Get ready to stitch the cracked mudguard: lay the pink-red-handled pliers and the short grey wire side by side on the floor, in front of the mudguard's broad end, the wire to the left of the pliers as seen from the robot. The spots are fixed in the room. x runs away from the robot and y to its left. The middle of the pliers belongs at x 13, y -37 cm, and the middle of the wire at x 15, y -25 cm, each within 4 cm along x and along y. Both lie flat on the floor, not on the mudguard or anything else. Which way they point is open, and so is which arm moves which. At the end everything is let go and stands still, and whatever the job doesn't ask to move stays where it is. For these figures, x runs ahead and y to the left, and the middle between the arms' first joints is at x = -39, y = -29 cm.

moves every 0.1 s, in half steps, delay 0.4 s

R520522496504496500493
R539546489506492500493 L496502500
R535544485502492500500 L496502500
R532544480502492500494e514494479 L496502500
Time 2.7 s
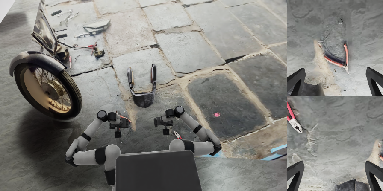C558 R534802373496600499401496490089e599745317 L453800369501600503400501494089e401743301

R539548487508490501493e516498471 L496502500
R553554484508488499500 L496502500
R550562476504488500494
R546564474504488500494
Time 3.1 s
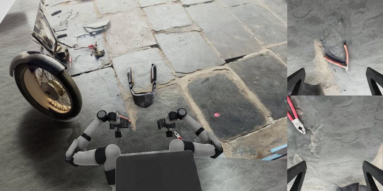C558 R540808372495600503401495487081e601747313 L453800369501600503400501494089e401743301

R546562476504490500500
R544562473504488500493
R544564471504488500493
R542562471504490502500
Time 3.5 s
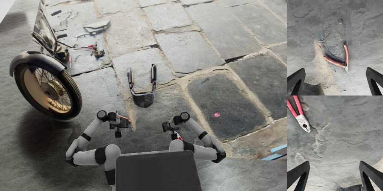C558 R549817371494599511402496479071e603749306 L453800369501600503400501494089e401743301

R538562471504490504500e503516458
R540562473504488502500e510492469
R544558477504488500500
R546558478504490500500
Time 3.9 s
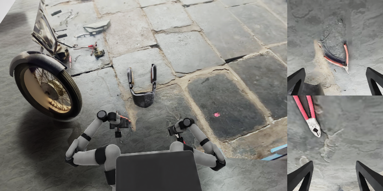C558 R560828369493598517404498472062e604756297 L453800369501600503400501494089e401743301

R548556478504492500500
R546550480504494498500
R533540483502494498500
R525534484502494500500e508478507
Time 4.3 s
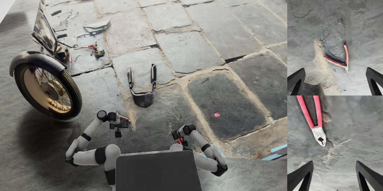C558 R567838367489597522407498464062e605757291 L453800369501600503400501494089e401743301

R523528488e507476511
R525520492500498498500
R520512502
R516510501502496498500
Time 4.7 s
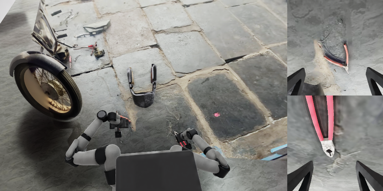C558 R574847365487596526409499459062e606754289 L453800369501600503400501494089e401743301

R514512499e503486510
R510512497502498500500e503484512
R518506503
R520506506
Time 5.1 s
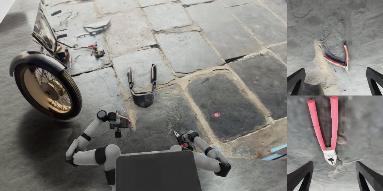C558 R577851363487596526409499458062e607752290 L453800369501600503400501494089e401743301

R510508497
R504504498
hold
hold
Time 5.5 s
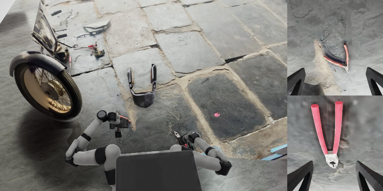C558 R579853362486595526410499456062e608750292 L453800369501600503400501494089e401743301

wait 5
R502518498
R504534498
R502544498
R502542502e487518515
R501532508e492498527
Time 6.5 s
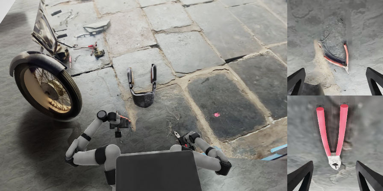C558 R580854362487596527410500456062e607751291 L453800369501600503400501494089e401743301

R505516516
R506502527508500499500
R502502520506500498500
R504506506
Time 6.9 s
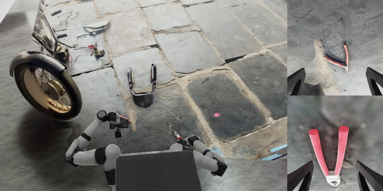C558 R580864359486596524410498456062e604757292 L453800369501600503400501494089e401743301

R503504508
R503502510
R503502510
R501500510504502498460e499488516
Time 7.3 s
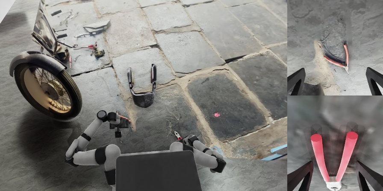C558 R581866361486595526410499456062e604756296 L453800369501600503400501494089e401743301

R501500508502502498460e499488516
R499498510502502500468
R500500504500502500474
R500502502500502500474
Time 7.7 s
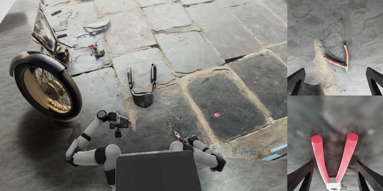C558 R581866361486596526411499455054e603755297 L453800369501600503400501494089e401743301

R500502502500502500474
R500490502
R500478502
R500452502
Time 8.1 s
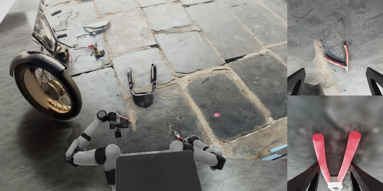C558 R581866361486595527411500455042e603753299 L453800369501600503400501494089e401743301

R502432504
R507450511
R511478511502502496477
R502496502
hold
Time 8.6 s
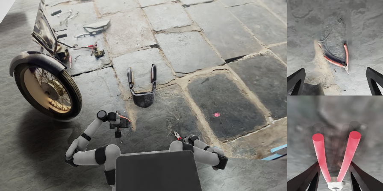C558 R580862360485595526410498456040e605749299 L453800369501600503400501494089e401743301

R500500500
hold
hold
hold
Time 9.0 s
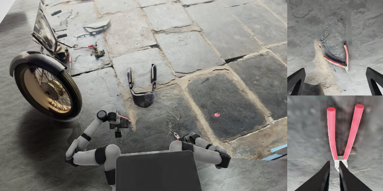C558 R582856363487595528410501456013e607744299 L453800369501600503400501494089e401743301

R494502506500502500540
R485504511498504500540
R477510514498502500527
R478514522502502500508
R490520521
R497526512
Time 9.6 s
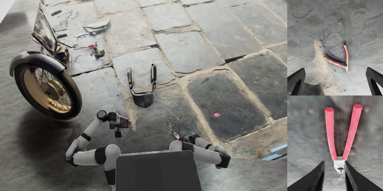C558 R581857362487595527410500457038e606745299 L453800369501600503400501494089e401743301

R502526506
R500526504e487512515
R500520502e490502519
R499508510
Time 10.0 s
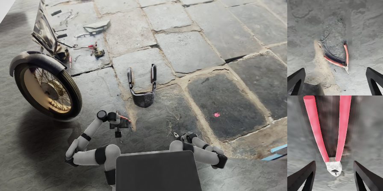C558 R576861365487595528409499458055e604750300 L453800369501600503400501494089e401743301

R500500520
R501502510
R504502506
R502504506e495490518
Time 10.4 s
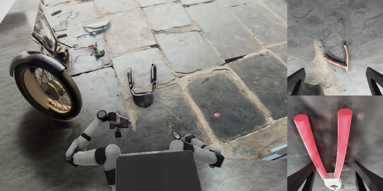C558 R577866363488596526409499459055e602753302 L453800369501600503400501494089e401743301

R502504506502498500460e495490518
R503500514502500498460
R498500506502500500474
R500502504502502500478
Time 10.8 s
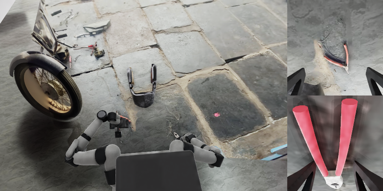C558 R576866364487596526409499458055e602753303 L453800369501600503400501494089e401743301

R500502504500502500478
R500500504502500498478
R500488504
R500478504
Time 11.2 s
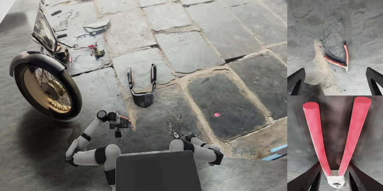C558 R577866365487595527409499458037e601752304 L453800369501600503400501494089e401743301

R502454504
R504432506
R507448513
R511476513
R506496504
hold
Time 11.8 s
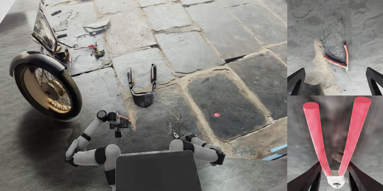C558 R575862364486595526409499458037e603748304 L453800369501600503400501494089e401743301

hold
R476496518500506500490
R453496536500510500490
R455492541502506502490
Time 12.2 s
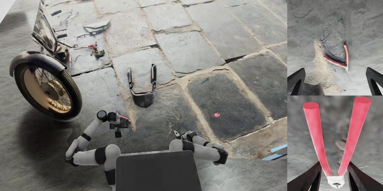C558 R577857365487595527409500458037e604744304 L453800369501600503400501494089e401743301

R452488546504508502490
R452490546502512500490
R437490555502512502490
R457490539502506502490
R461492539504506500490
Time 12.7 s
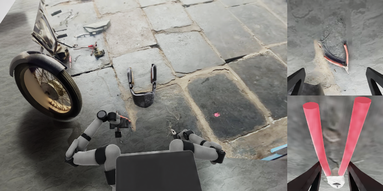C558 R569857369489596527407499463037e602748306 L453800369501600503400501494089e401743301

R459494541502510498490
R438490553502512502490
R453488540502506504490
R459488541504506502490
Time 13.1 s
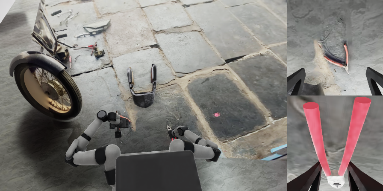C558 R560856376490596528405499469037e598753310 L453800369501600503400501494089e401743301

R459494541500510498490
R440492551502512500490
R449488538504506502490
R455488539502508502490
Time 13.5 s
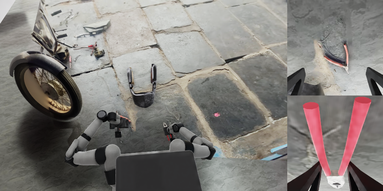C558 R551856383491595528403499475037e593758314 L453800369501600503400501494089e401743301

R456492543500512500490
R440488553502512500490
R449486536504504504490
R451486536504506504490
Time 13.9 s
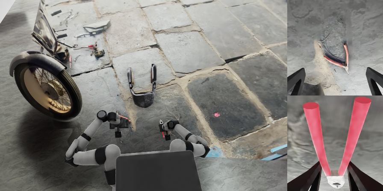C558 R542856390494596529402499481037e586763318 L453800369501600503400501494089e401743301

R456492545502512500490
R438488553502512500490
R447484538502506504490
R449484536502508502490
